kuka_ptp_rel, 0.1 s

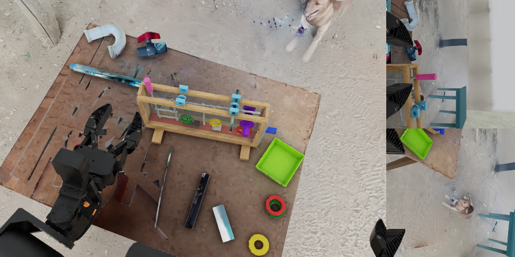R joints 23 -12 -30 -154 1 71 45, 371 -337 219, 78 20 -59, 26 -97 1, 105. L joints 45 11 0 -139 7 8 13, 377 262 213, 98 9 -16, 9 -100 -2, 58. Camera 151 5 845, 37 15 -92, 37 -93 0

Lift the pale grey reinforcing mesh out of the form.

L: PTP_REL {A1 -1.62, A2 -0.01, A3 -1.28, A4 1.81, A5 -0.68, A6 -1.59, A7 1.16}
L: GRIP(49.2)
